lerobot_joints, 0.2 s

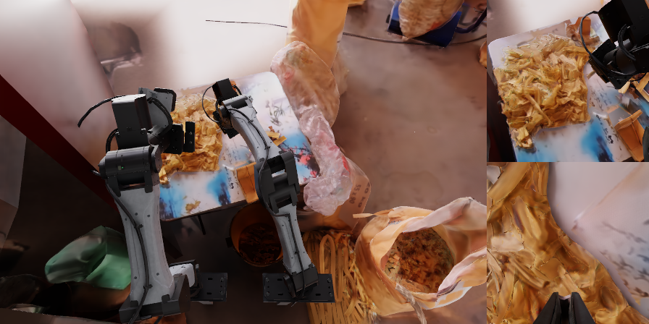R joints 24 135 126 -56 0 76, 512 70 116, 40 18 -90, -69 -58 -42, 9. L joints 10 73 104 -71 12 10, 307 178 399, 77 -7 -63, -10 -100 -1, 98. Camera -101 0 974, 48 1 -88, 1 -100 0
{"right_j1.pos": 24.2, "right_j2.pos": 134.5, "right_j3.pos": 126.2, "right_j4.pos": -55.8, "right_j5.pos": -0.1, "right_j6.pos": 75.7, "right_grip.pos": 9, "left_j1.pos": 10.2, "left_j2.pos": 72.8, "left_j3.pos": 103.5, "left_j4.pos": -70.8, "left_j5.pos": 11.8, "left_j6.pos": 10.3, "left_grip.pos": 100}

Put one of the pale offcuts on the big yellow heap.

{"right_j1.pos": 30.9, "right_j2.pos": 141.9, "right_j3.pos": 135.9, "right_j4.pos": -49.7, "right_j5.pos": -0.3, "right_j6.pos": 80.6, "right_grip.pos": 4, "left_j1.pos": 10.2, "left_j2.pos": 72.8, "left_j3.pos": 103.5, "left_j4.pos": -70.8, "left_j5.pos": 11.8, "left_j6.pos": 10.3, "left_grip.pos": 100}
